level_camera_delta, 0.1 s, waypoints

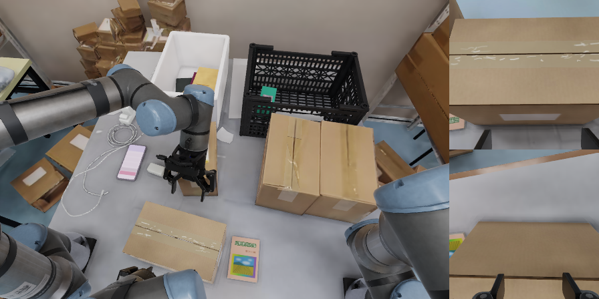R -158 697 50, 9 95 29, -97 1 26, 61. L -109 700 258, -16 83 -54, -96 0 28, 88. Camera 902, 0 86 52, 100 0 0

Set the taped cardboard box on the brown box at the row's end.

R491505489500501501501 L501499499500500499500
